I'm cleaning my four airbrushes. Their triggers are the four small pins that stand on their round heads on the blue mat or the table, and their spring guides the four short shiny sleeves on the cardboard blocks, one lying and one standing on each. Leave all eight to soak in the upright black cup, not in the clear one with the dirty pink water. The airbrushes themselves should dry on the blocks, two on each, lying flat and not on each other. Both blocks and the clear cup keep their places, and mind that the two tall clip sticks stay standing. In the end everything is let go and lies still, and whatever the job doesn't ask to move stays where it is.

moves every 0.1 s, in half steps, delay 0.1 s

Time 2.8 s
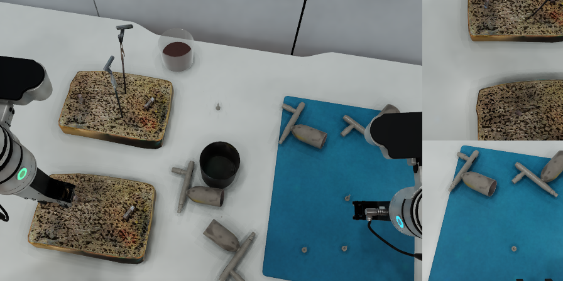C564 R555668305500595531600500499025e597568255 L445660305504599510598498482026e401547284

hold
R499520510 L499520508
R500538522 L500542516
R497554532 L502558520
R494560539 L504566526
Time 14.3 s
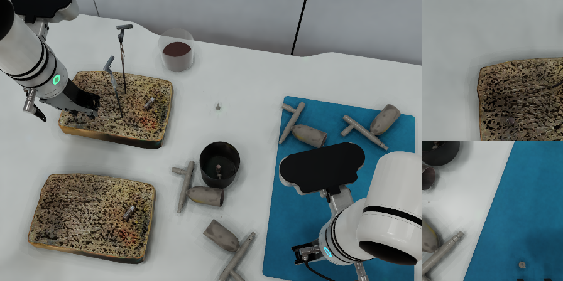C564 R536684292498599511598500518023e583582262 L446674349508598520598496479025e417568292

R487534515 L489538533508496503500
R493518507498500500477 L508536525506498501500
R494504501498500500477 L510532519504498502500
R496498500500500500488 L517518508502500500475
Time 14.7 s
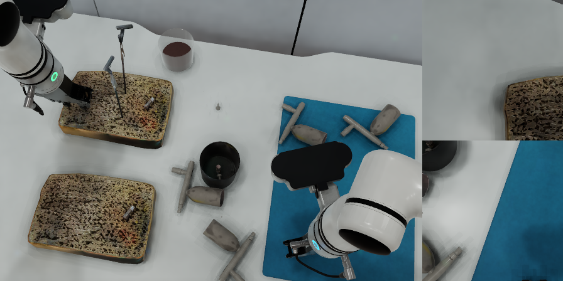C564 R535689295498599510599500517002e579586262 L442681356504597525598501481025e423574292

L512506499500500500475
L506500499500500500486
L504502500500500500494
L502502500500500500494
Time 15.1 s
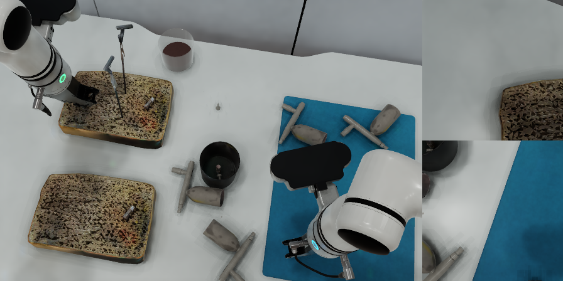C564 R535689295498599510599500517002e579586262 L444682357504597525598501482006e425576292

L502502498500500498494
hold
hold
hold
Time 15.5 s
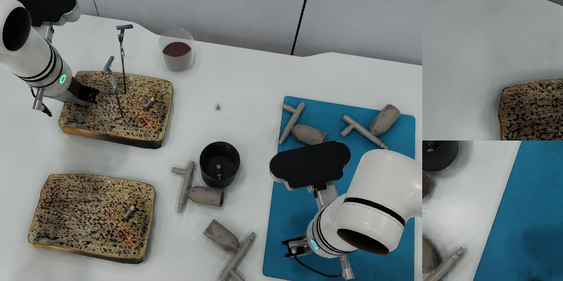C564 R534689295498599510599500517002e578585263 L444682356505597525598500482006e425576292

hold
R493482509502502500499
R486462517
R460438548500506500499
R442424570498510498499
R414432591502508498499
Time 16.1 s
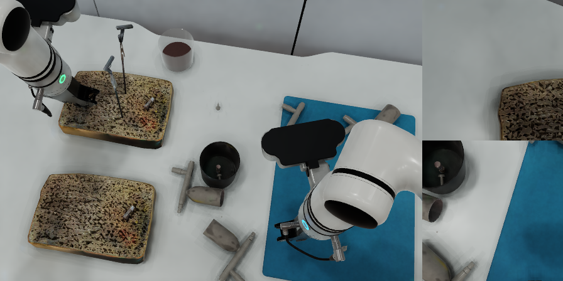C564 R530680301499599510599500513002e573582266 L444682356505597525598500482006e425576292

R404448592504506500499
R398476588510504499499
R402496584516502498499
R419522556516498500499
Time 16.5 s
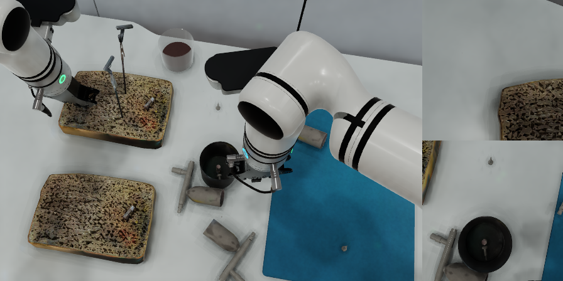C564 R510672323501599517600498508002e548577272 L444682356505597525598500482006e425576292

R439540538516498500499
R468548519512500499499
R480544506508500499499
R494526499
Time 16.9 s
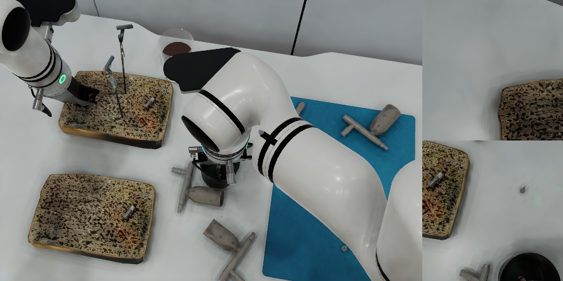C564 R502679328500597525600498507002e534580269 L444682356505597525598500482006e425576292

R498510500
R502502502
hold
hold
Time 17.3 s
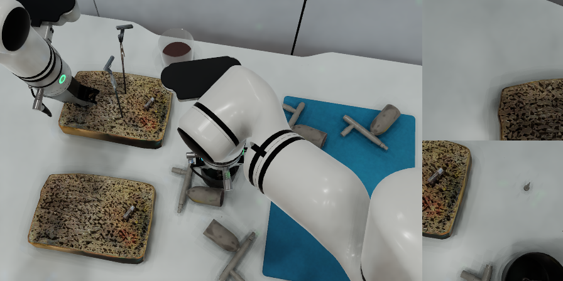C564 R501681328500597526600498508002e532581268 L444682356505597525598500482006e425576292

R504500502
hold
hold
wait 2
R500500500500500500517
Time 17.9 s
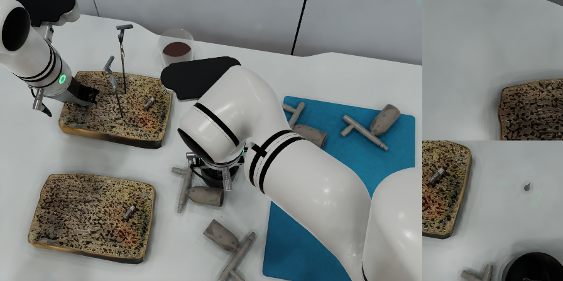C564 R501681328500596526600498508002e533581268 L444682356505597525598500482006e424576292

R500500500500500500517
R504476500498500500513 L497482488
R506452497496498500500 L492466477
R525436488494496499500 L501452466496502502494
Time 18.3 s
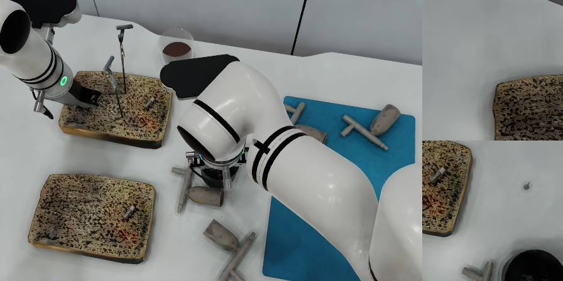C564 R501678327500597525600498508018e536580269 L445680354506597525598499482006e422573292

R540432472490496499500 L518446456492500503494
R575452445490496497507 L559452450490502501494
R599472424490496497507 L580460450492502501494
R616498412490496497500 L610472449492504501494
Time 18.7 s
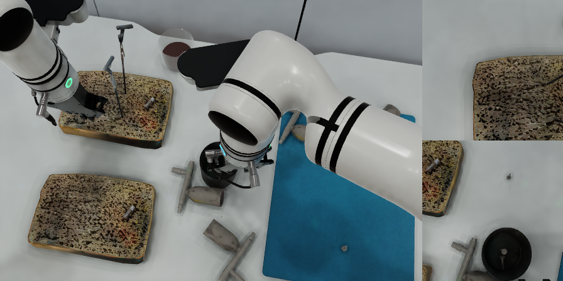C564 R510667318500598519599497512022e552574273 L453671344505598519599498483006e419565293

R619508416494498499500e632494473 L624478450494504503494
R619520416494498501500 L638488451496504502494
R617524418494498503500 L640498452498506502494
R610528427496500502500 L633516461
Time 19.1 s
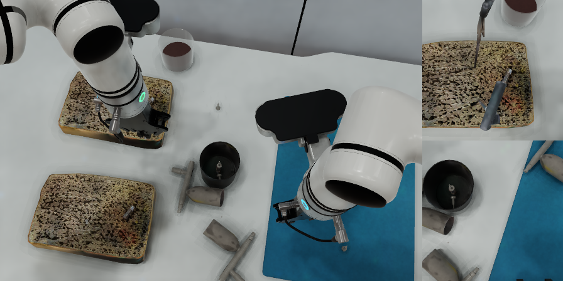C564 R533670301500599514599498515024e578573267 L477668334504599515599498483006e433563296

R602532432494500503500 L627530466
R572526455 L594550473500504504494
R550518473496500500500e538510460 L568564477
R517508490e518510478 L537556486
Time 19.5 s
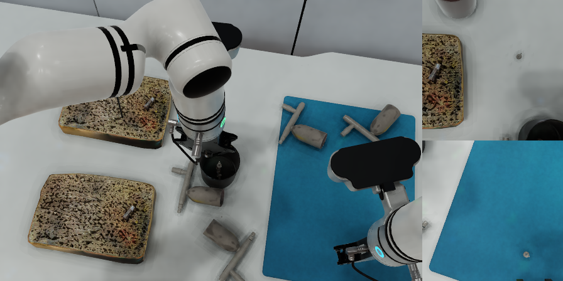C564 R550675289499599510599499516024e594574257 L498674329503599515598500482006e453569294

R506504495 L521544488
L508522495
L506508497
hold
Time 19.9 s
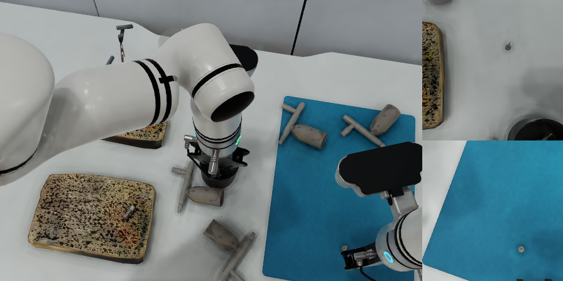C564 R552676288499600510599499517024e595575254 L502682328503599515598500481006e460575291

hold
hold
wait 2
R499518510502498502500 L500500500500500500514
R500536518502496504500 L500498500500500500512
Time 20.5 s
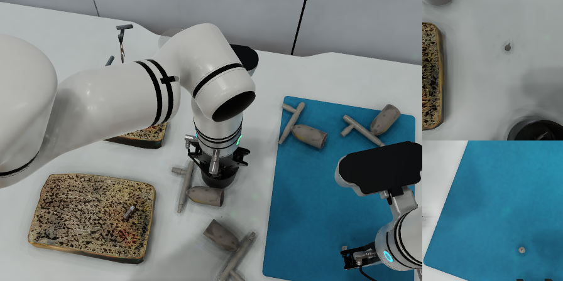C564 R552676289498599510598500517024e595576254 L502682328503599515598500481007e460574291

R498552522 L497478494500504500509
R495558527498504498500 L493456491498510500500
R488548523 L469446493496518502500
R486534517 L457446488494522503500
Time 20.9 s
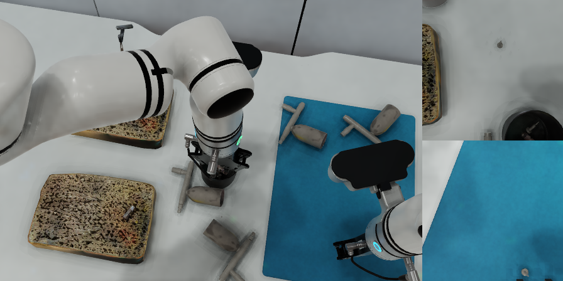C564 R551686294498599510599500517024e592581255 L502676325504599513597499475017e456571293

R491516509500500500476 L423462469490526505500
R498504502500502500476 L393476454488532505500
R500500500500500500487 L372498446492528505500
L370512446496522504500
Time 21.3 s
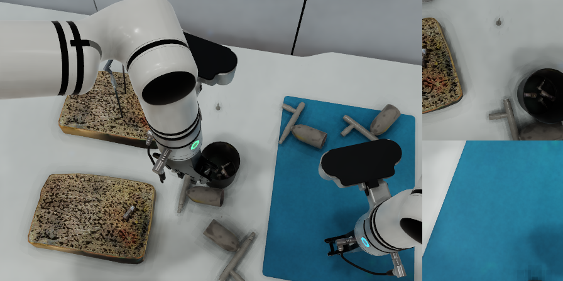C564 R550689296498599510599500517002e589584257 L487670316504600506589499454017e439564296

L384522445500518502500
L399524447502514502500
L428520459500508502500
L455514474
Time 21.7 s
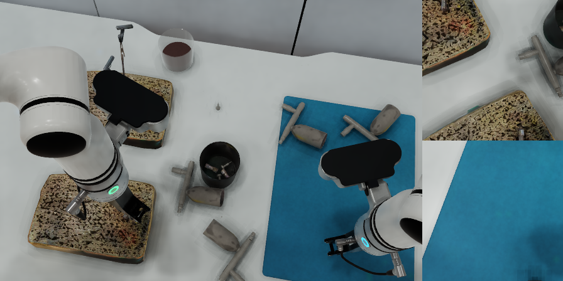C564 R550689296498599510599500517002e589584257 L466674305503600504582500443017e421562294

L481506488e473516489
L489502495e483514492
L494502497
L495502494
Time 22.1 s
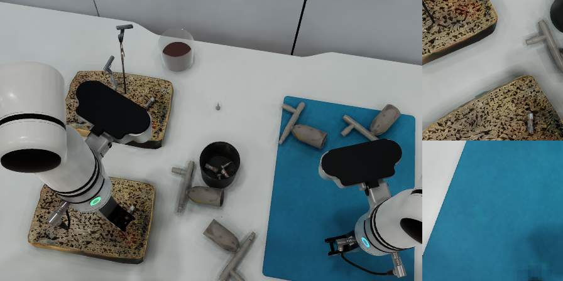C564 R550689296498599510599500517002e589584257 L463675303504600505582500442017e416563292

L496502496
L496502496
L496502498
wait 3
L502504502
L505510506
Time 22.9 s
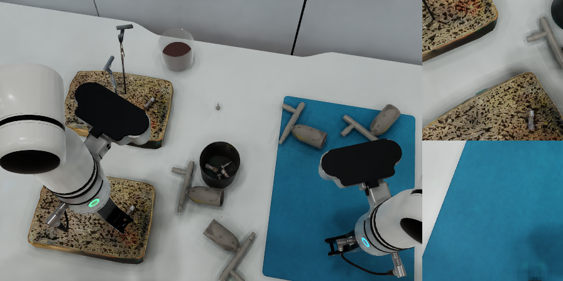C564 R550689296498599510599500517002e589584257 L462675303503600504582500442017e416564292

L505510508
L507510509500500502500
L509510509e510522499
L509508507500498502500e506524497
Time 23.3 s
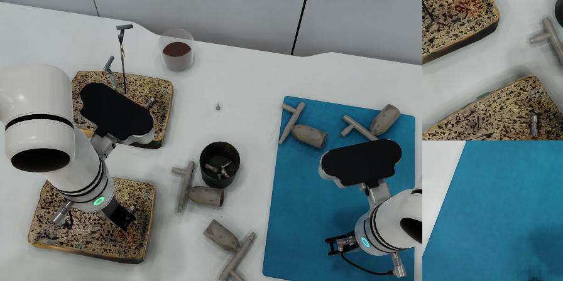C564 R550689296498599510599500517002e589584257 L463677304502600505581501442017e418566293

L505510506
L505512508
L509510509
L511508507500502498500
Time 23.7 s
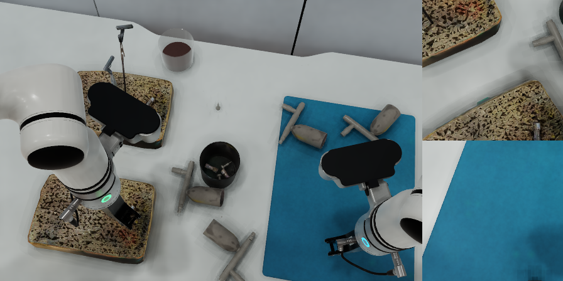C564 R550689296498599510599500517002e589584257 L464679305501600504582502443017e419569292

L511508507500502496500
L509510509
L509510509
L511510507
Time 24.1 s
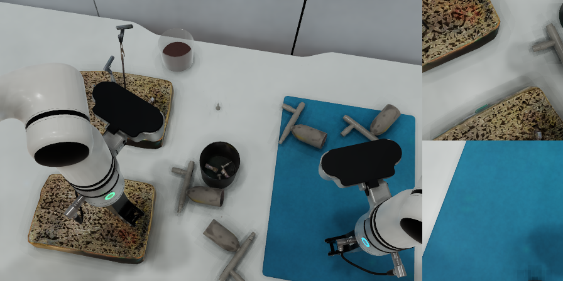C564 R550689296498599510599500517002e589584257 L465681307502600504581501442017e420570292

L511508507500502498500
L507506505e498512496
L504506504e495512494
L500508500
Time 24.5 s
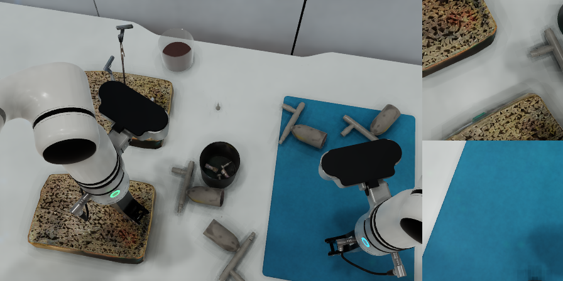C564 R550689296498599510599500517002e589584257 L466683308503600504581500441017e421572292

L500506500
L500504502
L500506502
L502506502
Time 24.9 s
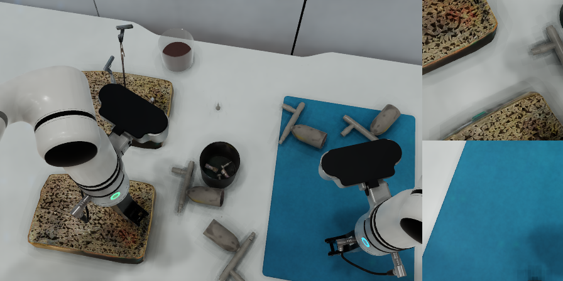C564 R550689296498599510599500517002e589584257 L466684308503600504581500441017e421574291

L502506502
L502506504
L500506504
L500500500
